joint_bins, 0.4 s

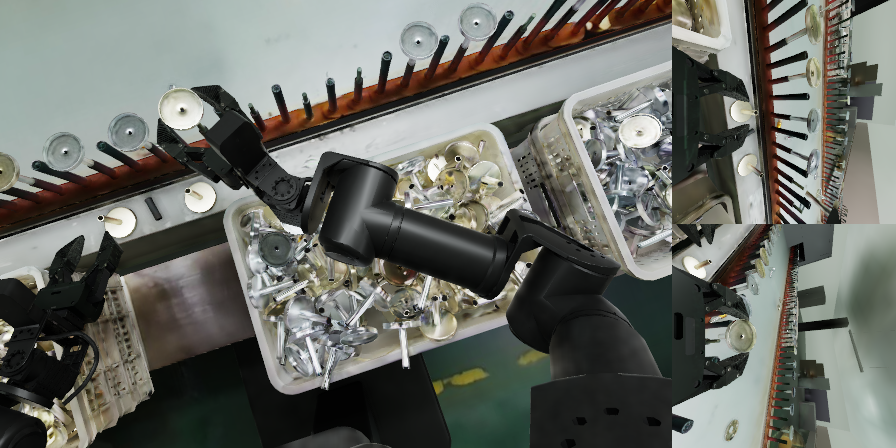R joints -18 -29 51 -108 -38 12 -24, 516 40 236, 84 50 -22, 50 -86 -8, 64. L joints 29 56 -13 -117 52 7 20, 397 286 96, 81 -16 -57, -15 -99 6, 46. Camera 200 -118 827, 11 -3 -99, -31 -95 -1

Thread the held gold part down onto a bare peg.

125 128 131 131 135 128 128 134 121 125 120 133 115 131 130 125
